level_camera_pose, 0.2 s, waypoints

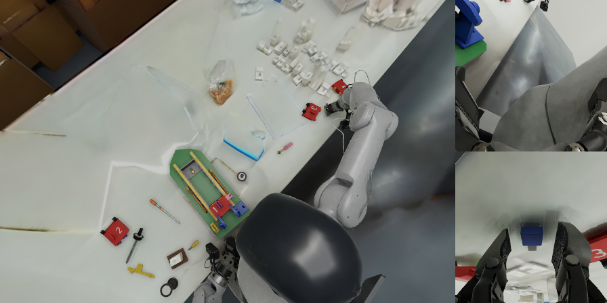R 547 1171 591, -6 98 17, -98 -2 -22, 48. L 63 1066 -61, 57 3 82, 55 -76 -36, 120. Camera 1186, 0 95 30, 100 0 0
R637793398494598517402498478048 L516766235557503582555424464120

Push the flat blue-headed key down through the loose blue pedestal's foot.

R637793398495598517402498478049 L516767235557503582555424464120
